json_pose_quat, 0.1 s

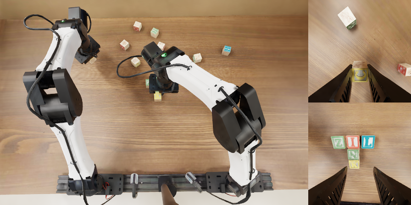R 349 0 70, 4 3 -100, 0 -100 -3, 58. L 510 308 67, 21 14 -97, 72 -69 5, 29. Camera 65 30 786, 31 0 -95, -2 -100 -1
{"right": {"position": [0.349, 0.000, 0.070], "rotation": [0.017, -1.000, 0.000, -0.022], "gripper": 0.058}, "left": {"position": [0.510, 0.308, 0.067], "rotation": [0.024, -0.911, -0.391, -0.127], "gripper": 0.029}}

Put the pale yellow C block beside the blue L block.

{"right": {"position": [0.360, -0.019, 0.090], "rotation": [0.022, -0.999, 0.004, -0.048]}, "left": {"position": [0.496, 0.265, 0.081], "rotation": [-0.002, -0.938, -0.319, -0.136], "gripper": 0.019}}
